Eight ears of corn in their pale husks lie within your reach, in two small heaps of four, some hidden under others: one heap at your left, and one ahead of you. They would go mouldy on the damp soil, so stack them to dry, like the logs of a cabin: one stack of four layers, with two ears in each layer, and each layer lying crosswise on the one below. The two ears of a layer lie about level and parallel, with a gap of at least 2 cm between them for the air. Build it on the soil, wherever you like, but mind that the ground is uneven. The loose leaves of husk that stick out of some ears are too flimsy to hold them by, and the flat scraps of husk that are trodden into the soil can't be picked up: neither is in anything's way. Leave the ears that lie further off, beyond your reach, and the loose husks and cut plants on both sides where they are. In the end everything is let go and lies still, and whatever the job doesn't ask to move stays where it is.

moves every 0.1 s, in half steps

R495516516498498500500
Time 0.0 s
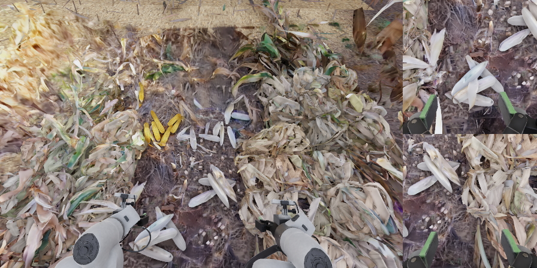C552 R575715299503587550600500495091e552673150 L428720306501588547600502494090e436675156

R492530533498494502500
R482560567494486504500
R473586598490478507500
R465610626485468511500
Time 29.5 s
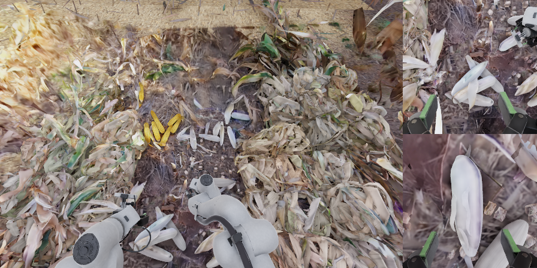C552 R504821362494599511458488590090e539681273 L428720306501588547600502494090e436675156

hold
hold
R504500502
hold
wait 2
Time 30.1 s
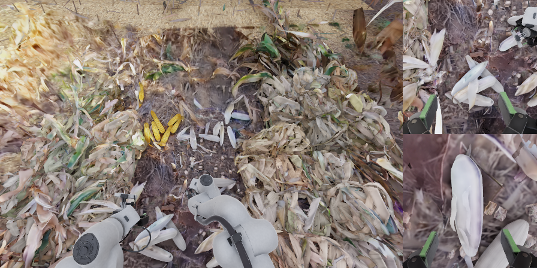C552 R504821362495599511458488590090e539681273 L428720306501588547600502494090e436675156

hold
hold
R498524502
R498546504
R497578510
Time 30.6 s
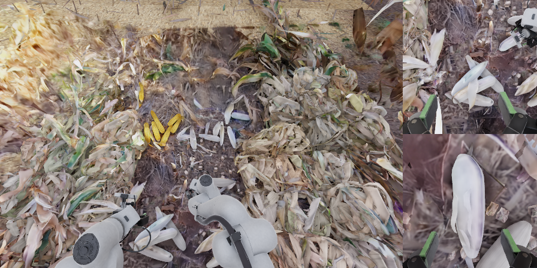C552 R505824361496599510458489590090e538683274 L428720306501588547600502494090e436675156

R493600516
R491602521
R489596523
R489574523
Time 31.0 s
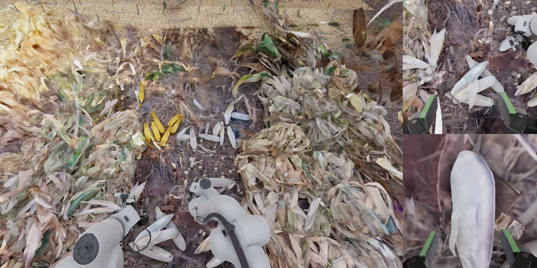C552 R504838362496600508457491590090e537692280 L428720306501588547600502494090e436675156

R489554523
R491530521
R493514518
R495502514
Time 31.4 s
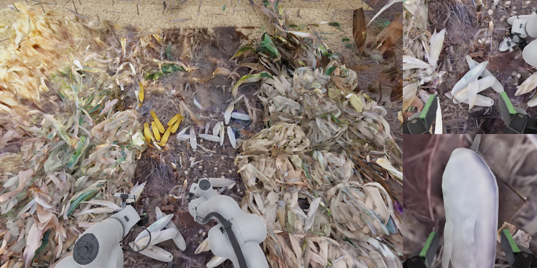C552 R504844363496600509457490590090e536697282 L428720306501588547600502494090e436675156

R497498512
R496498508
R496500506
R498500504
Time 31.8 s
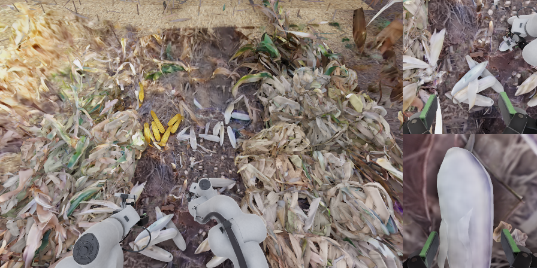C552 R503843364496599510458489590090e536698282 L428720306501588547600502494090e436675156

hold
hold
hold
hold
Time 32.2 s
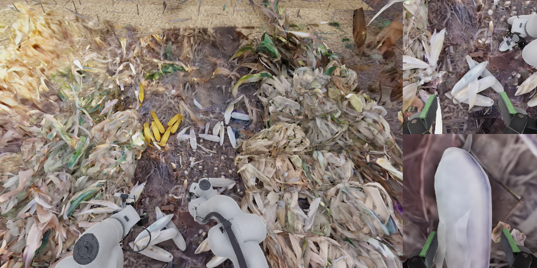C552 R503844365495599511458488590090e536698282 L428720306501588547600502494090e436675156

hold
hold
R502500498500500500460
R502500496500500500460
R502500496500500500460
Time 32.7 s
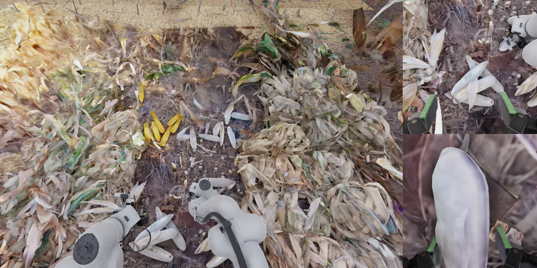C552 R503843366495599512458487590072e536698282 L428720306501588547600502494090e436675156

R504504492498500500460
R505510488496500498460
R503510490496500498460
R503510490496500498460
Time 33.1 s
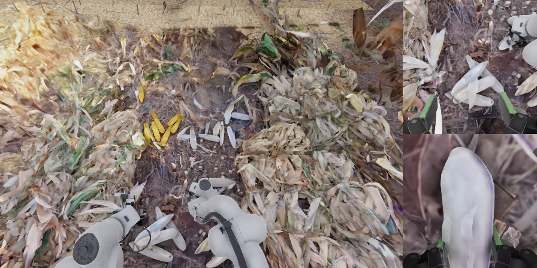C552 R503842366495599513458486590060e536697282 L428720306501588547600502494090e436675156

R503510490496500498460
R503490490
R505472488
R507446480494504500490
R509420473494508500490
R516396437490528505490
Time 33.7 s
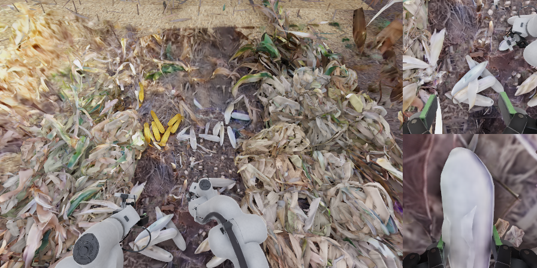C552 R503841364495599511460488591061e536694280 L428720306501588547600502494090e436675156

R525376404488548509490
R534372362485566511490
R541374335483574513490
R542382319483578515490
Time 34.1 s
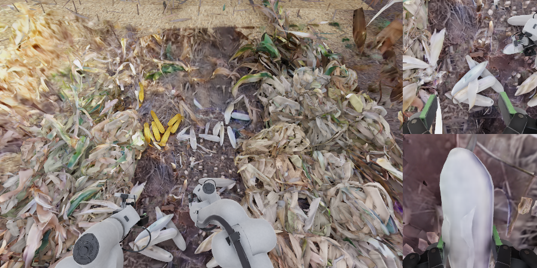C552 R508830346494600504491496600061e539680272 L428720306501588547600502494090e436675156

R540388315485580517490
R540394315489580517490
R542398321491582515490
R544404323493582514490
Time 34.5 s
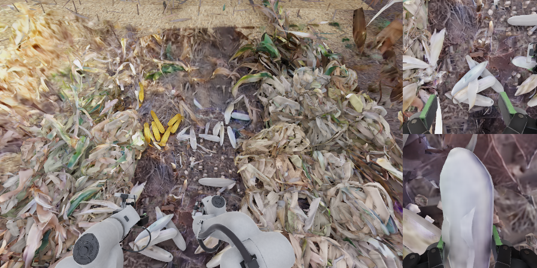C552 R514822318488599496533508594060e543665258 L428720306501588547600502494090e436675156

R544408327493582512490
R547420331493580512490
R551432335495580510490
R548460357496570508490
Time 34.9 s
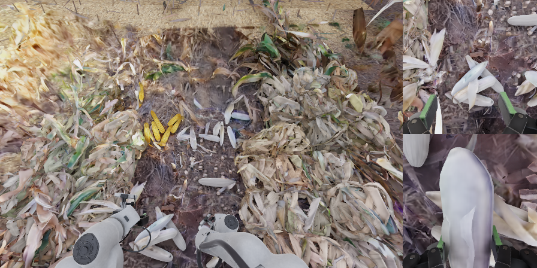C552 R519816291479598493569520570060e547655243 L428720306501588547600502494090e436675156

R545486381500558506490
R532510432504538504490
R519528473506520502490
R504522506508508502490
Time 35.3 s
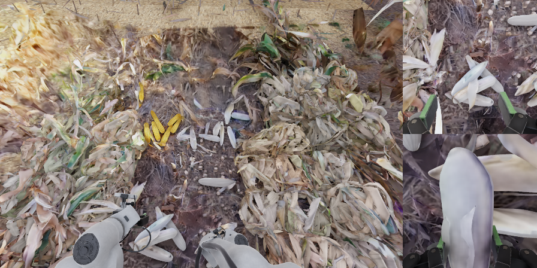C552 R525818275476597495582522553060e546653237 L428720306501588547600502494090e436675156

R497514522508502500490
R492504531508500502490
R488496533508498502490
R488492533508498502490
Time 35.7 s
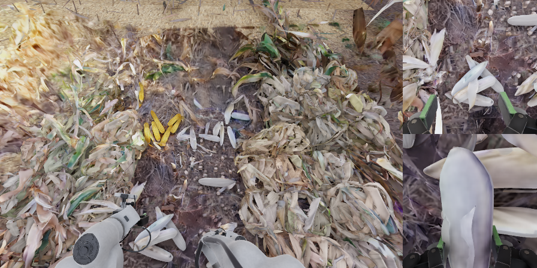C552 R525820275477597495583522551060e545655241 L428720306501588547600502494090e436675156

R490490531508498502490
R491490527508498502490
R495494516
R498496508
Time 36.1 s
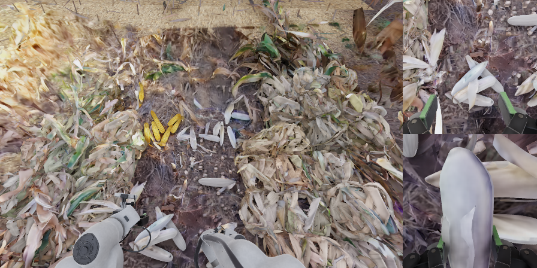C552 R524819278476597499582521553060e546655241 L428720306501588547600502494090e436675156

hold
hold
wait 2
R502514498500498500490
R502528500500496500490
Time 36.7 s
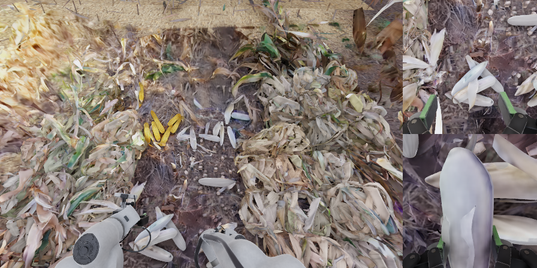C552 R524819278476597499582521554060e546655242 L428720306501588547600502494090e436675156

R502538500
R500544502
R498542502
R498536504
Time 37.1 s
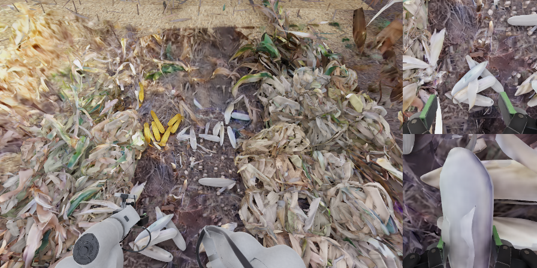C552 R524824278476597499581521555060e546658248 L428720306501588547600502494090e436675156

R500526506
R502516506
R504510508
R504506508
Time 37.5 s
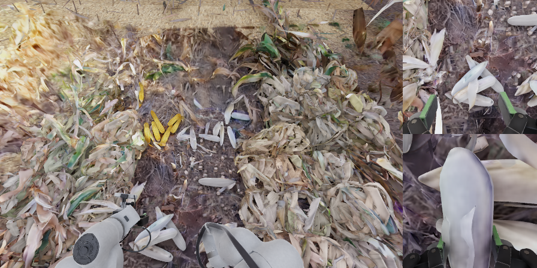C552 R524826278476597498581521555060e546660252 L428720306501588547600502494090e436675156

R506504506502500500530
R506504506502500500530
R506504504500500500530
R502504502500500500523
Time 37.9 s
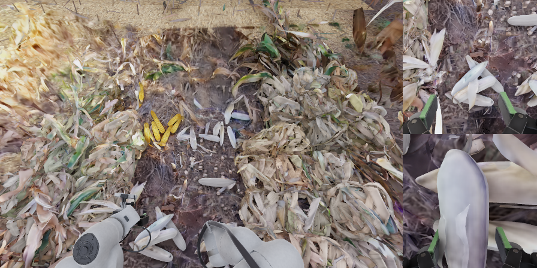C552 R525826279476597500581520555082e546660252 L428720306501588547600502494090e436675156

R498504496498498500513
R498504494
R496504494
R496504494
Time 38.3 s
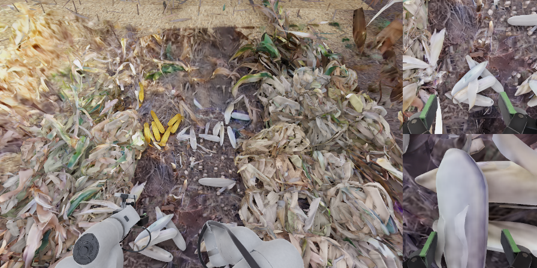C552 R525826279476597499581521555090e546660253 L428720306501588547600502494090e436675156

R496502496
hold
hold
hold
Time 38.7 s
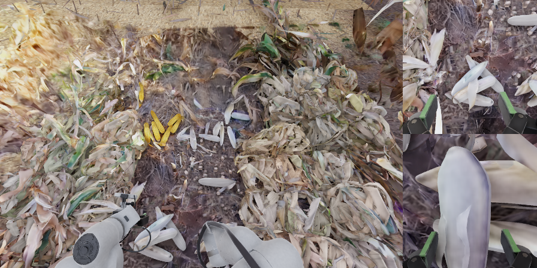C552 R524827278476597498580521556090e546661253 L428720306501588547600502494090e436675156

hold
hold
hold
R504480500
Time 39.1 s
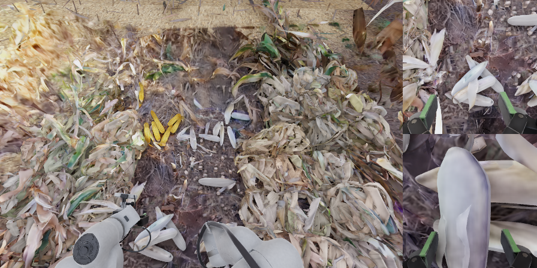C552 R524827279476597498581521555090e546660252 L428720306501588547600502494090e436675156

R508462500
R514442497
R522424493
R528412506504498500500
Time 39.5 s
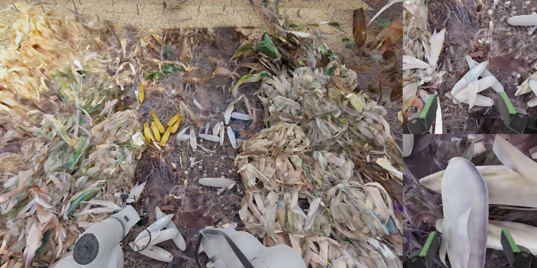C552 R524822281476597497580521556090e546657246 L428720306501588547600502494090e436675156

R533406522506494500500
R532416566510484495500
R532430604512474493500
R528452637512466491500
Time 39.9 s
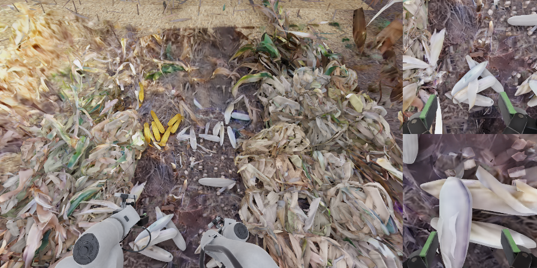C552 R527811292480598500574515565090e549652235 L428720306501588547600502494090e436675156

R523472657510464491500
R518490671508462492500
R512506680508462492500
R508518684508460492500
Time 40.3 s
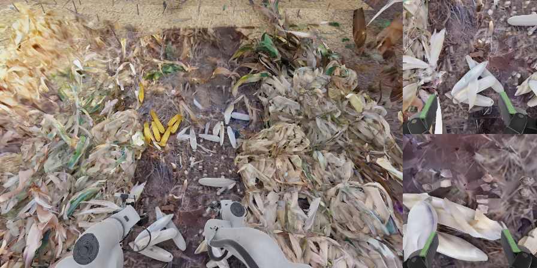C552 R530806316486599503560506580090e552654242 L428720306501588547600502494090e436675156

R506526686506460492500
R502528686506458492500
R501526688507456490500
R499526692507454490500
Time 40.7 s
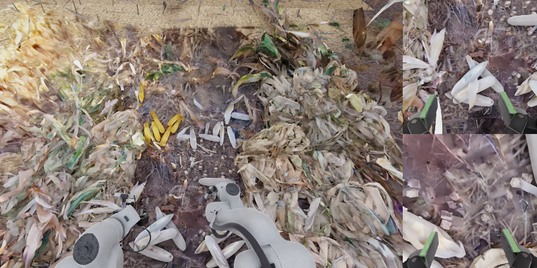C552 R532808343491599506543499590090e552663257 L428720306501588547600502494090e436675156

R499526692507452490500
R499528694507452490500
R501532696509452489500
R502536684508456492500
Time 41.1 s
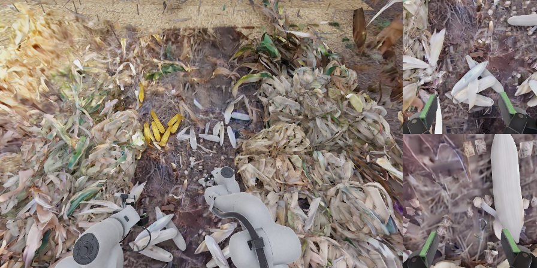C552 R532810369496599510521492597090e552675270 L428720306501588547600502494090e436675156

R502542670508458492500
R502546636504468494500
R500546606504476496500
R500534570502484500500
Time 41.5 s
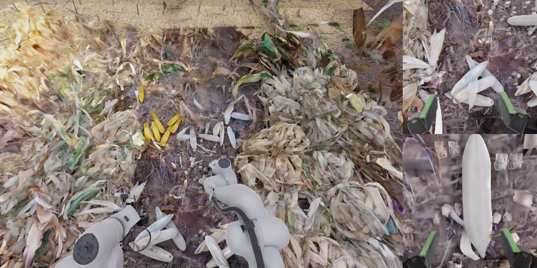C552 R532816386498599512507488599090e551688280 L428720306501588547600502494090e436675156

R498518544500490500500
R499504526500494500500
R501494516
R501492510
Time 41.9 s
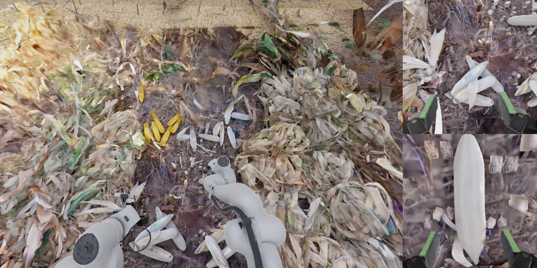C552 R532818390498599513506488599090e551693282 L428720306501588547600502494090e436675156

R502492508
R504494506
R502498504
hold
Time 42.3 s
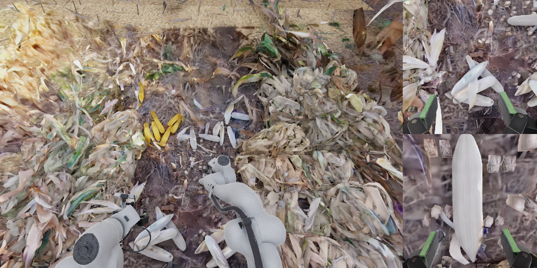C552 R532817391499599512504488599090e551693283 L428720306501588547600502494090e436675156

hold
hold
hold
hold
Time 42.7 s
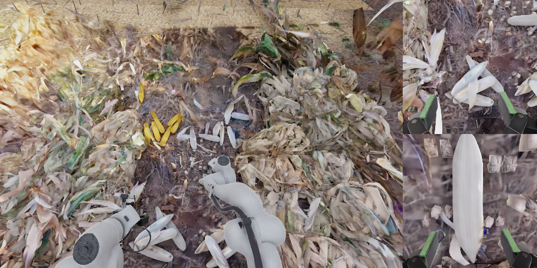C552 R532818391498599512504488599090e551693283 L428720306501588547600502494090e436675156

hold
hold
R498522502
R494544504500500498500
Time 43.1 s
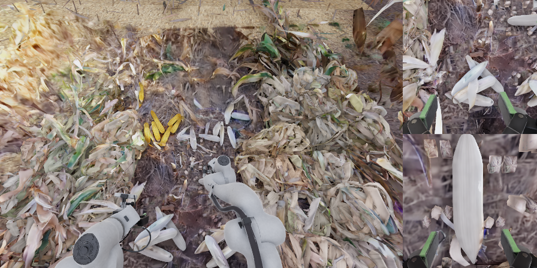C552 R532819390498599512504488599090e551694283 L428720306501588547600502494090e436675156

R494576508
R493600514500500496500
R493602520
R493596524506500496500
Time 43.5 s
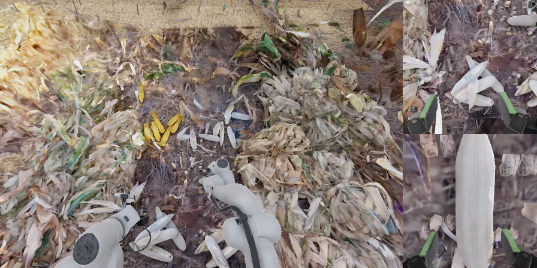C552 R532831390498600509504492600090e550702286 L428720306501588547600502494090e436675156

R495574526508500496500
R497554526508500496500
R497528524508500496500
R499510522508500496500
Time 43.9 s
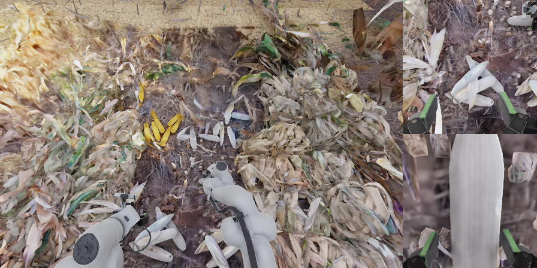C552 R531840391498600509504491600090e550710289 L428720306501588547600502494090e436675156

R499500518506500496500
R499498514506500496500
R499498510506500496500
R500500506504500496500
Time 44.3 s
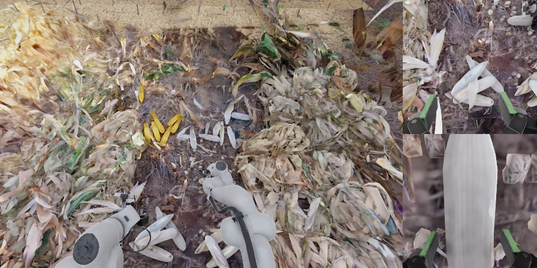C552 R531840393499599511503489599090e549710289 L428720306501588547600502494090e436675156

R500502504
hold
hold
hold
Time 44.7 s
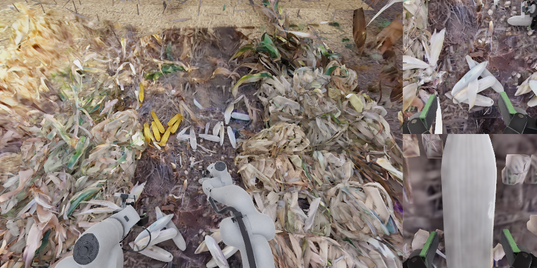C552 R531840393500599511504489599090e549711289 L428720306501588547600502494090e436675156

hold
hold
hold
hold
R500500498500500500460
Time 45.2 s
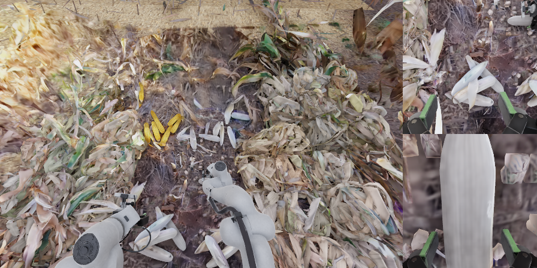C552 R531840393500599512504488599089e549711289 L428720306501588547600502494090e436675156

R500500498500500500460
R500500498500500500460
R500500498500500500460
R500500500500500500460
